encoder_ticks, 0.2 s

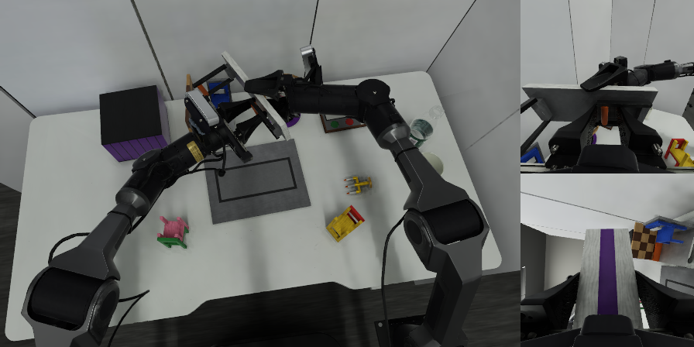R joints 9 125 -107 84 62 -20, 501 -28 283, 29 94 -18, 12 -22 -97, 84. L joints -21 115 -81 60 -50 -49, 467 -21 285, 47 -88 2, -88 -47 0, 32. Camera 109 12 860, 36 -4 -93, -12 -99 0
2153,3474,828,3004,2756,1823,84,1812,3358,1122,2736,1476,1495,32

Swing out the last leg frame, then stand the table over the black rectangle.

2154,3476,825,3003,2759,1825,68,1812,3368,1113,2744,1485,1489,31
